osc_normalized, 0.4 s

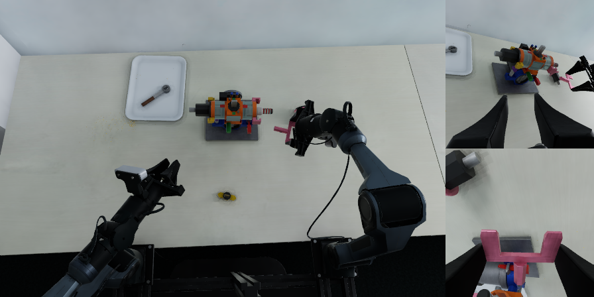R 359 -193 116, 23 28 -93, -95 25 -16, 70. L 231 161 223, 84 -46 -30, -28 -84 47, 32. Camera -5 42 993, 34 -2 -94, -3 -100 1

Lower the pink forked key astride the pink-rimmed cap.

[-0.079, 0.403, 0.360, -0.069, -0.570, 0.580, 0.43, 0.059, -0.118, 0.079, -0.586, 0.476, 0.227, 0.36]
